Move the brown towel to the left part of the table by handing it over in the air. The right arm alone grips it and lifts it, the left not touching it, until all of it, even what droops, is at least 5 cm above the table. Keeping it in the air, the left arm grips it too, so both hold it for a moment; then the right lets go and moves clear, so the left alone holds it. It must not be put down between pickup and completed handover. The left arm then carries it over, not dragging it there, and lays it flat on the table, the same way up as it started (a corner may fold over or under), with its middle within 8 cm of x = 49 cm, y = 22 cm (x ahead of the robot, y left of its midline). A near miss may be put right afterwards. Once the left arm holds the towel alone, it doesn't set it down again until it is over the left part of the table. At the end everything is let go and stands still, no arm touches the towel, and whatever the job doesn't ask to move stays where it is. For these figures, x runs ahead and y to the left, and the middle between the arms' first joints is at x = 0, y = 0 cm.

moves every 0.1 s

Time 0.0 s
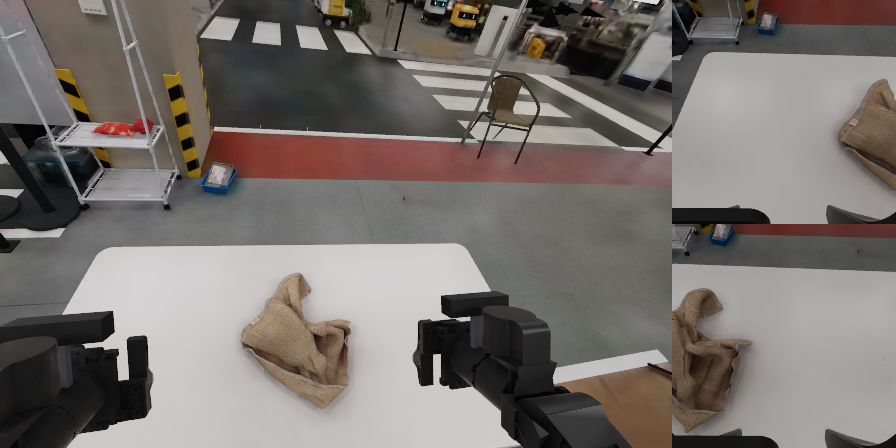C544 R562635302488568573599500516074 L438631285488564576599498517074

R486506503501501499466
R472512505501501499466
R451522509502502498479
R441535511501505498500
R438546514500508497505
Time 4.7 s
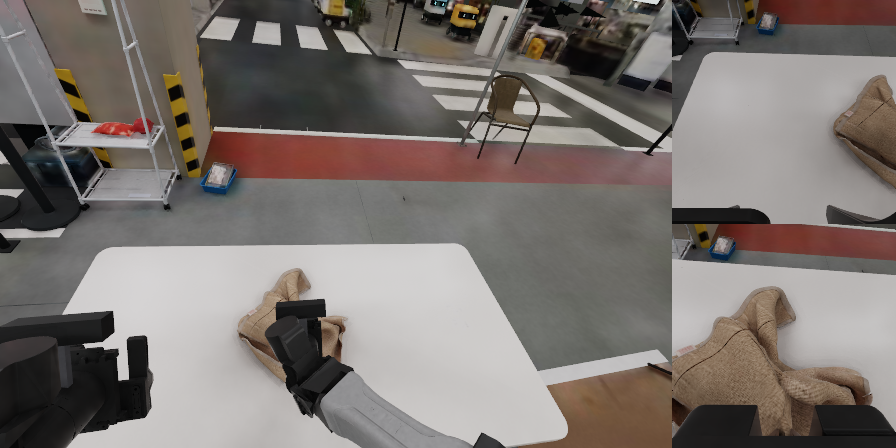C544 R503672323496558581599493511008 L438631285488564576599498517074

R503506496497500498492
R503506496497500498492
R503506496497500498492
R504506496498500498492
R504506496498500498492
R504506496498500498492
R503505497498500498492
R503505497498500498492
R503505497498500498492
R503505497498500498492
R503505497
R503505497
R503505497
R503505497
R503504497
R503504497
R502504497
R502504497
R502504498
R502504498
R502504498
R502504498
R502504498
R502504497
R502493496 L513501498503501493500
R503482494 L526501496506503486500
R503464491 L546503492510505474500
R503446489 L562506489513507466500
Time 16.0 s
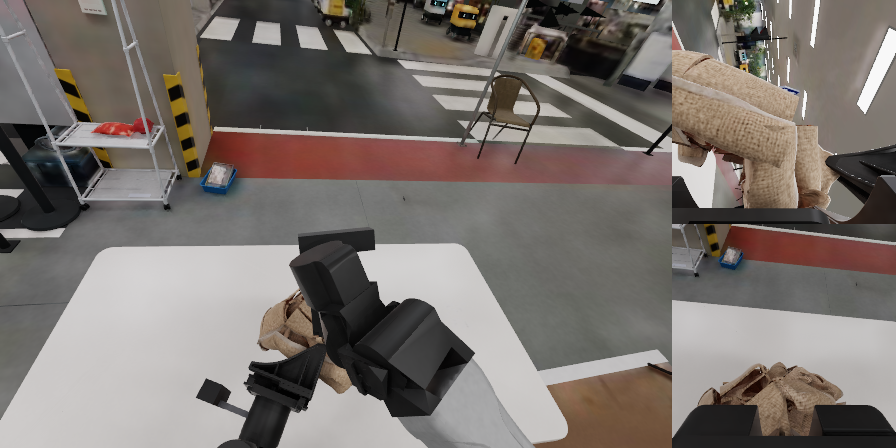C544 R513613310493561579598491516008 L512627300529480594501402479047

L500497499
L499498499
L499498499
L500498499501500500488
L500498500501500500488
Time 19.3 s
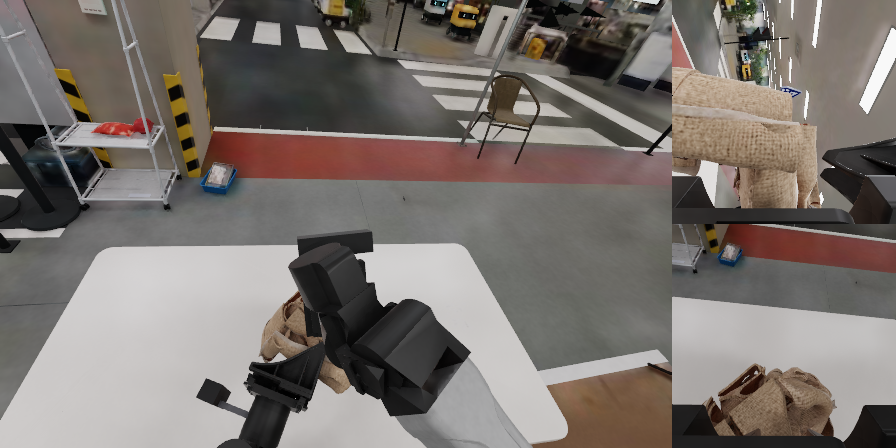C544 R513614310493562578598491516041 L512628301529481594502402480036

R509471484499489503500 L500496499
R531471473498480504500 L500496499
R553474467498473505500 L500497499
R564487466497472504500 L485498506
R554496472498472503500 L470500513502501500490
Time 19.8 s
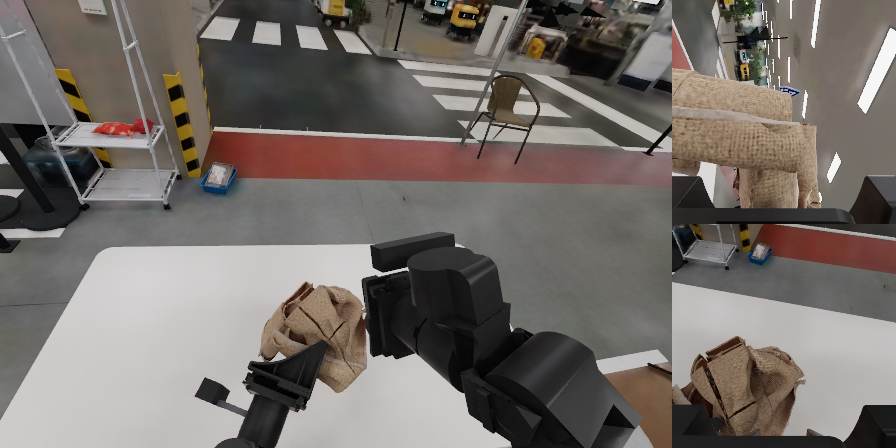C544 R534605300475562574594498534041 L510627302529480594501402479036

R528506482497473502500 L448503524503501500490
R513514488496475501500 L436507529502503501490
R500514494496480500500 L434512530502506502490
R495510495497486500500 L439518530500509503490
R495503497499492500500 L445519529499511503490
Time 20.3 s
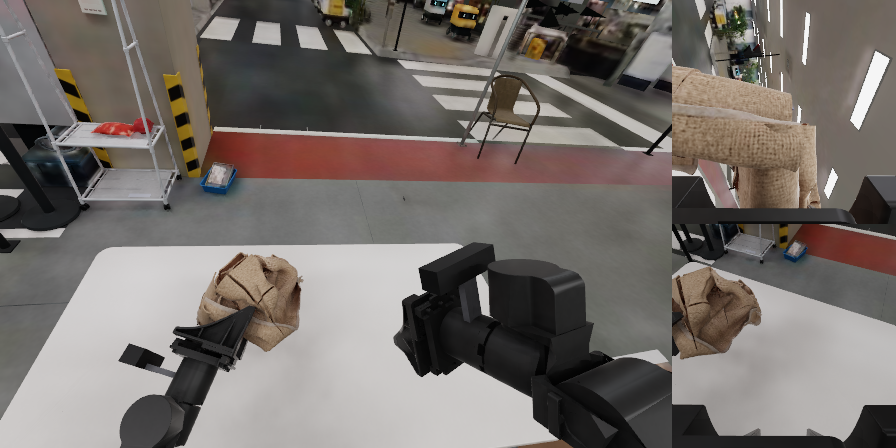C544 R540607297458563566585502552041 L477627316523476594502403474036

R497502498499495499500 L447517527499512502490
R499502499499497499500 L446516527500512502490
R500502499 L444516528500511502490
R501502499 L443525524499511502490
R501503500 L443532520498510502490
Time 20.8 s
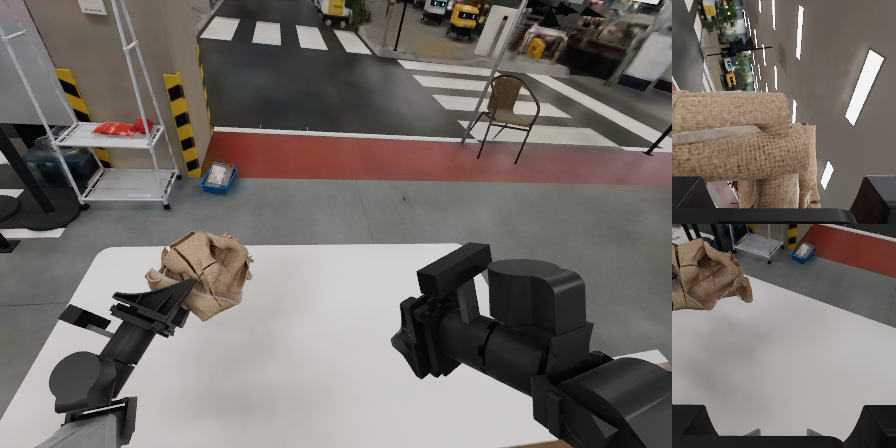C544 R539607296456563564583501556041 L448629329529472591503405470035

R502502500 L465548498490509501490
R501502500 L486561479482508501490
L507567463478507501490
L517569458478507502490
L516564456479505503490
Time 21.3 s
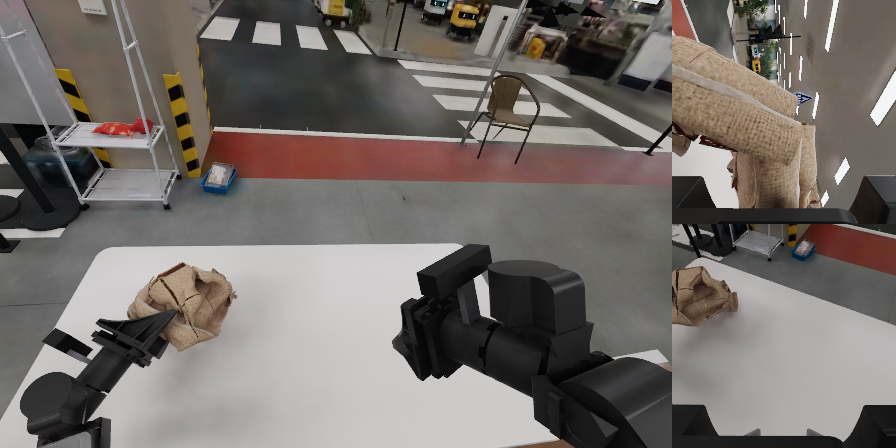C544 R540608296456563564583502556041 L441648320534489593502401487035

L513560456480504504490
L505563455472502506490
L502571454463500507490
L500574456458499507490
L500577456457499506490
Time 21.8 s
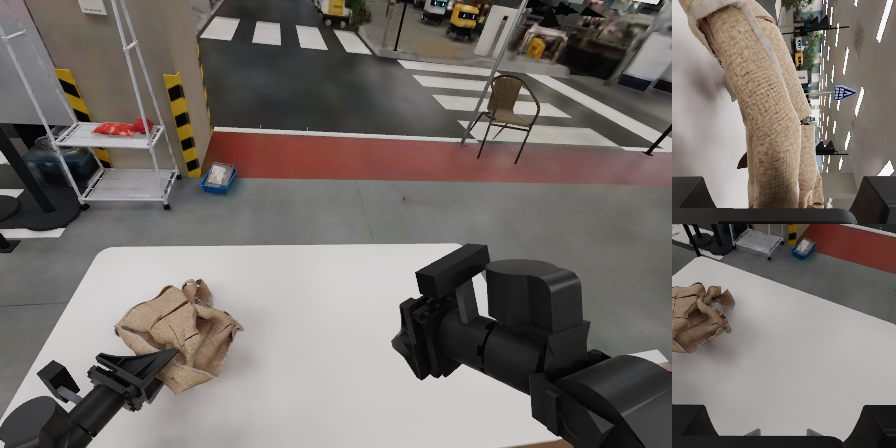C544 R540608296456564563583502556041 L442661306534515593512401512035

L501574460461499504490
L503569462465500502490
L506554468473500500490
L507540475480501499490
L506529480486501498490
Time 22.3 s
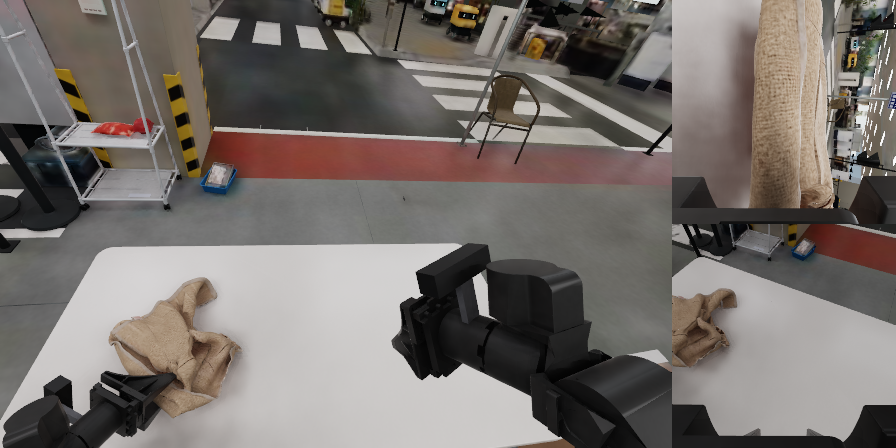C544 R540608296456564563583502556041 L441674299532539586516408536035

L506523483489501498490
L506520485490501498490
L505519486491500498490
L505517487492500497490
L504513489494500498490
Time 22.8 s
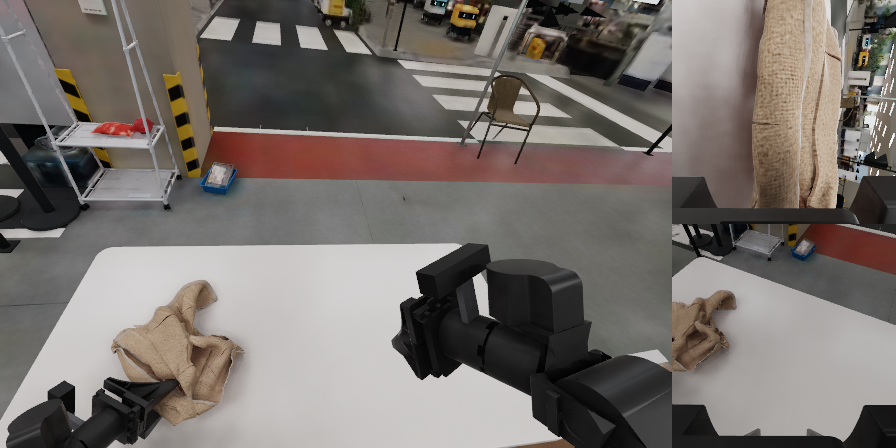C544 R540608296456564563583502556041 L442677297532544584516410541035

L503508493496500498490
L502504497
L501502499
hold
hold
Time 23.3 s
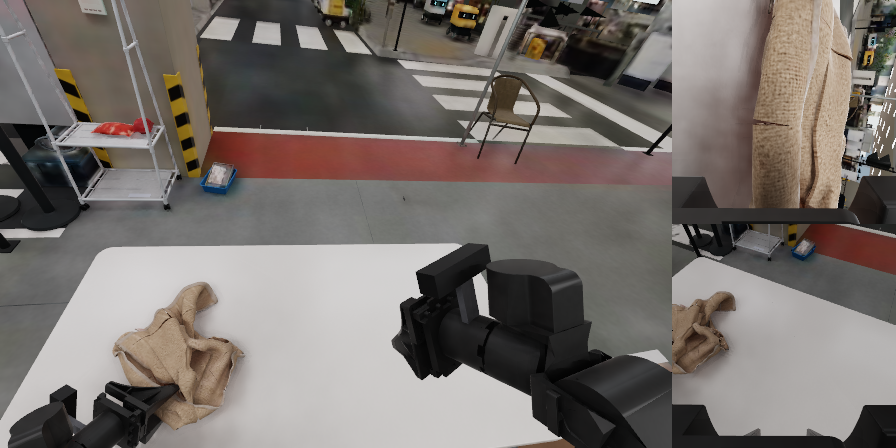C544 R540608296456564563583502556041 L443679295533546583515411543034

hold
hold
hold
L500500500499500500540
L500500500499500500540
